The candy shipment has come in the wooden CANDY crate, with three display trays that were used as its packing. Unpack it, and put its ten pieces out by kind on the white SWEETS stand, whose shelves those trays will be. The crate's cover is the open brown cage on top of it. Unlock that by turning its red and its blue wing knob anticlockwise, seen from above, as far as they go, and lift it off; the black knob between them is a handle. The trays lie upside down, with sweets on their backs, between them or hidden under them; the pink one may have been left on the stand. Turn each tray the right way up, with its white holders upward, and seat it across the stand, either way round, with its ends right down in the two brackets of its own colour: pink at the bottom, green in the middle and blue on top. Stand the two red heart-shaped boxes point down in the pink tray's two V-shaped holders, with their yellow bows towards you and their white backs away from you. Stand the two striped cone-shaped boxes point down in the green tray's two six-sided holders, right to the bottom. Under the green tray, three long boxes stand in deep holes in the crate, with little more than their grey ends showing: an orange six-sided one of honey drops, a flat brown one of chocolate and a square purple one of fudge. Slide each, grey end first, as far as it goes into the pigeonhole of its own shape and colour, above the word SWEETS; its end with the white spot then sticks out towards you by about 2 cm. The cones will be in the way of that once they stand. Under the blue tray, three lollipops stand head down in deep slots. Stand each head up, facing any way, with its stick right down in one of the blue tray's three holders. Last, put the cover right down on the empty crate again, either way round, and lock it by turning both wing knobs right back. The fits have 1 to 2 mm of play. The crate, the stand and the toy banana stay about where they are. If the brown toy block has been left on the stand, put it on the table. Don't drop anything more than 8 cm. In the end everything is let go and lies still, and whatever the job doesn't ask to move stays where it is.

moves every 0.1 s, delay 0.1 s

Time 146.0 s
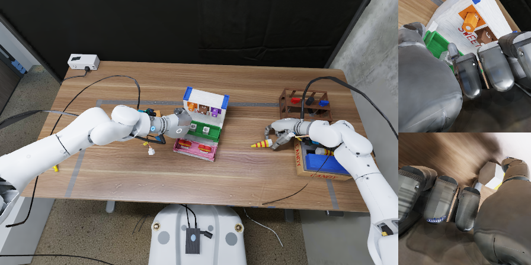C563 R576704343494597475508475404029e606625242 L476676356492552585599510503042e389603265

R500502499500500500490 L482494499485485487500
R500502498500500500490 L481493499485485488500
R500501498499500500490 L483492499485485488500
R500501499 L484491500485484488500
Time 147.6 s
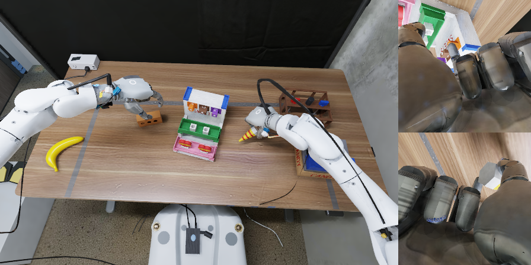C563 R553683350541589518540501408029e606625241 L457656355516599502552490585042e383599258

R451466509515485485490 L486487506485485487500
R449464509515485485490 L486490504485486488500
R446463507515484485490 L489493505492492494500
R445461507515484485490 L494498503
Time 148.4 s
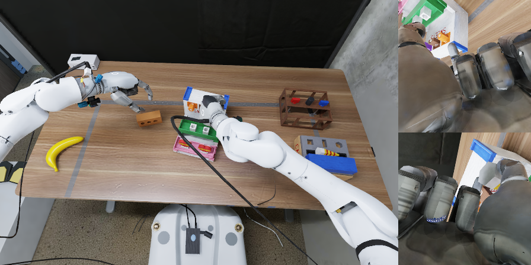C563 R513659356556546569576506435029e589628259 L452652357532594487535501594042e382599257

R442509498512486486490 L501498501
R449515497510488488490 L501498501
R470521497505493493490
R487522498501497498490
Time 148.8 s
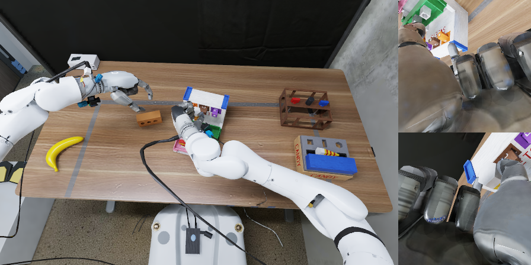C563 R493665356549526583586500449029e579631263 L452651357532594488535500594042e382599257

R499513501
R499506499
hold
hold
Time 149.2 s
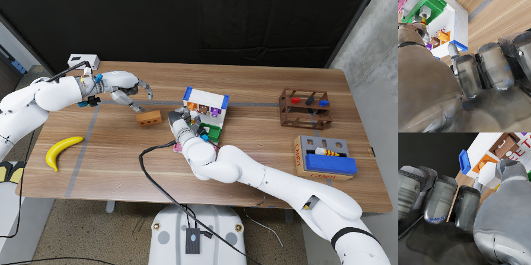C563 R493668356550526583586500449029e578632263 L452651357532594488535500594042e382599257

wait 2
R500502501
R501505501501499502490
R501510500
R502516499
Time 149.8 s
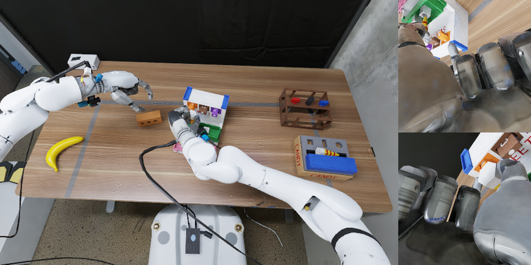C563 R493669357548526584586502450029e578633262 L452651357532594488535500594042e382599257

R501517499
R500516499
R500513498
R500511498
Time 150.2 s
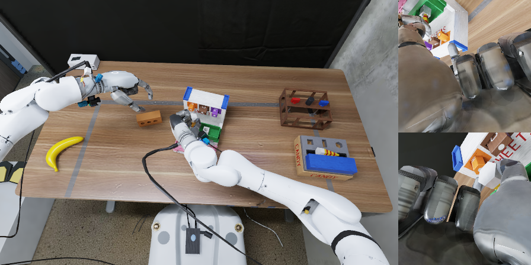C563 R493675357548526584586502449029e578635261 L452651357532594488535500594042e382599257

R500506499
R500503500
hold
hold
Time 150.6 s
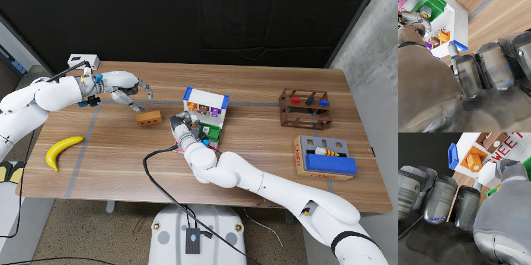C563 R493676357548526584586502449029e578635260 L452651357532594488535500594042e382599257

R499501499499500499522
R499501499499500499522
R500501499500500500512
hold
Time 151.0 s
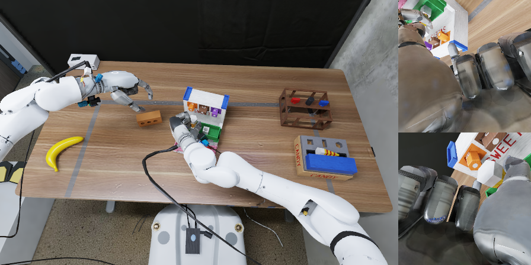C563 R493677356548526583586501449045e577635260 L452651357532594488535500594042e382599257

R498492495
R494484489
R507475488499505504500
R522470490499509507500
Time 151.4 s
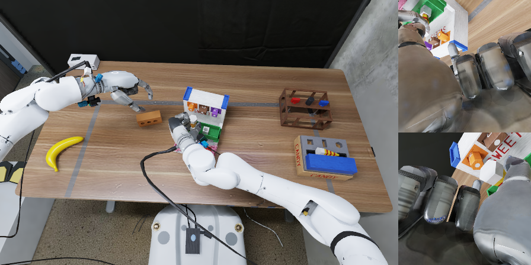C563 R493672353550528582585502447045e580635259 L452651357532594488535500594042e382599257

R546477496498515511500
R562487499497519514500
R571493499497521514500
R571495496496520514500
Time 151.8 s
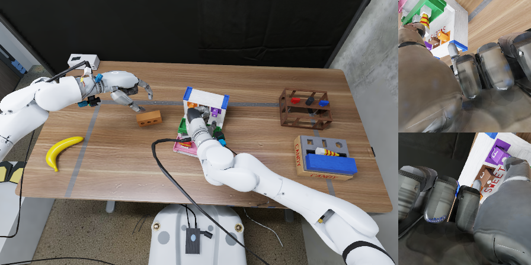C563 R515664352562540567568514428045e589635252 L452651357532594488535500594042e382599257

R570497493496520514500
R571497492497521514500
R569499489496521514500
R570500487496521514500
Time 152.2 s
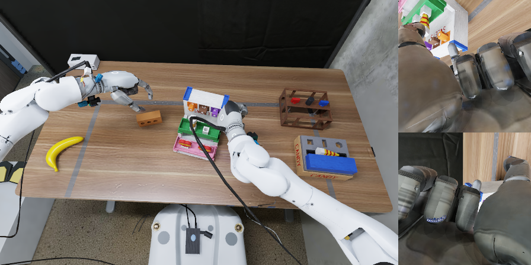C563 R542663348568558545540522411045e600633240 L452651357532594488535500594042e382599257

R569501484496521514500
R569503482496522514500
R566504479496522514500
R564504478496521514500
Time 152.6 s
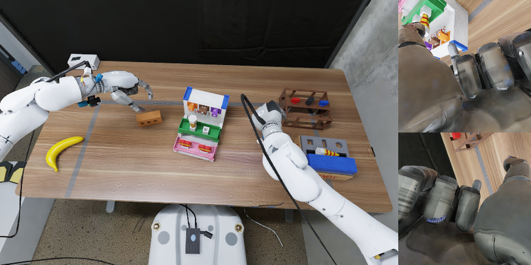C563 R569663341564574521506523403045e609627229 L452651357532594488535500594042e382599257

R562507475496520515500e524473470
R562507473496520515500e523470468
R554509474496514511506
R546511477497509509506
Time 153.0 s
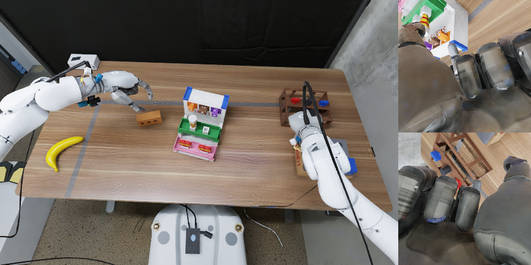C563 R591665332549587503477516404048e616619216 L452651357532594488535500594042e382599257

R543515477497505509505
R542517477497503508500e500503456
R545519474497501509507e495510454
R547520473497500511507
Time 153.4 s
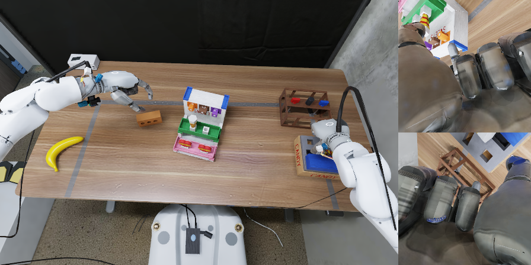C563 R606670324537593500474510404054e618616201 L452651357532594488535500594042e382599257

R554517471498501511510
R556516471498500512508
R549513474498500510507
R542509480499501508505
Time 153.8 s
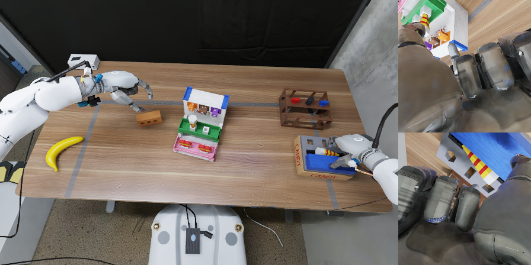C563 R625676314521598499475504403065e616618190 L452651357532594488535500594042e382599257

R522504489500501504500
R510502496
hold
hold
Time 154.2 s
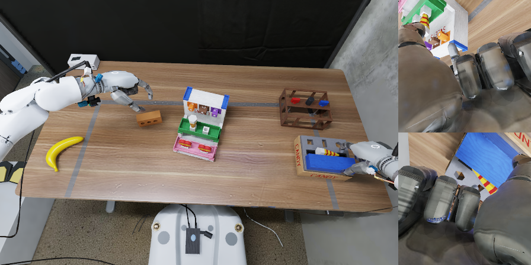C563 R630677311518598499474503403067e615617188 L452651357532594488535500594042e382600256

hold
R500506500 L518498495499500494500
R501512500 L536496490498500489500
R502518499 L551497482497501484507
R502519499 L557496479496501482507
R501515499 L560494478495501480507
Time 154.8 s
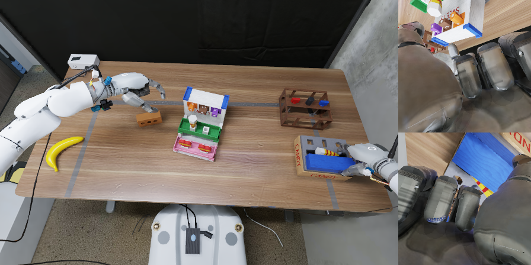C563 R630683311518598499474503403067e615618188 L470647353551585486534496594047e383603256

R501510500 L561492477494501478505
R501504501500500500493 L561489477494501477507
R500501500500500500493 L560488476494502477506
R500501500499500500474 L556485477494502476508
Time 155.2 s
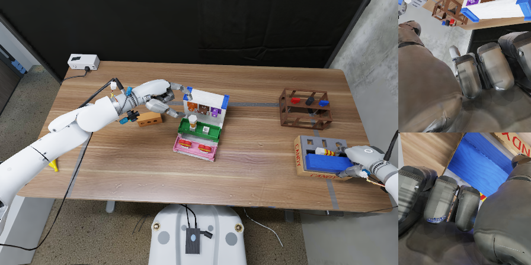C563 R631685311518598499474503404063e615619188 L493640345574564480533491594055e387612256

R500501500499500500477 L553484478494502475506e521536500
R500500500500500500489 L547484479494501475507e524538499
R500500500500500500489 L543485479493501475506
R500500500500500500489 L541492481494501479505
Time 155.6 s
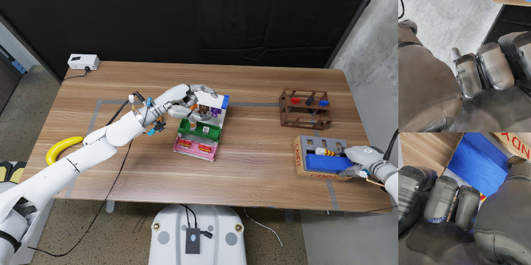C563 R630686311518598498474503403053e615619188 L511631337591533475530487594064e395624257

L541494484496501483500
R500490500 L535500486497501490500
R500480500 L527504490498501496500
R499470501 L514504496
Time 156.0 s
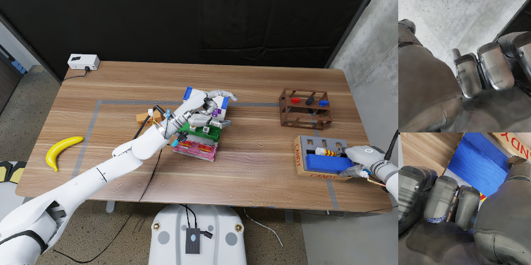C563 R631682311517598497474502404053e615618188 L524630332595518474529486595066e403632257

R498466501 L505502498
R476477498503499507490 L500503500
R456488494504499514490 L499503500
R441498489504500519490 L499503500
